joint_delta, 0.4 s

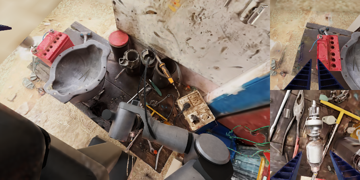R joints -64 -49 80 -130 -52 89 -4, 243 -137 60, 18 -8 -98, 19 -98 11, 71. L joints -70 138 -84 -107 132 30 110, 345 560 348, 70 6 -71, 9 -100 0, 16. Camera 187 -172 778, 30 16 -94, 44 -90 -1

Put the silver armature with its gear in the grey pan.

R530513527549541459484460 L500500500500500500500501
